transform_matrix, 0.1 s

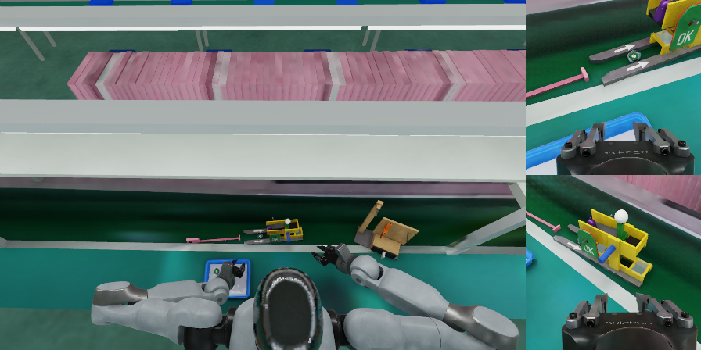R 345 -169 186, 51 44 -74, 65 -76 0, 37. L 324 177 54, 62 -21 -76, -32 -95 0, 37. Camera -81 37 1383, 57 3 -82, 2 -100 -2
right matrix: 0.561 0.650 0.513 0.345 0.482 -0.760 0.436 -0.169 0.673 0.002 -0.740 0.186; gripper: 0.037
left matrix: 0.716 -0.316 0.623 0.324 -0.240 -0.949 -0.205 0.177 0.656 -0.003 -0.755 0.054; gripper: 0.037

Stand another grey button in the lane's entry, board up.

right matrix: 0.562 0.650 0.512 0.345 0.482 -0.760 0.436 -0.169 0.673 0.002 -0.740 0.186; gripper: 0.038
left matrix: 0.718 -0.333 0.611 0.298 -0.256 -0.943 -0.213 0.190 0.647 -0.004 -0.762 0.052; gripper: 0.039
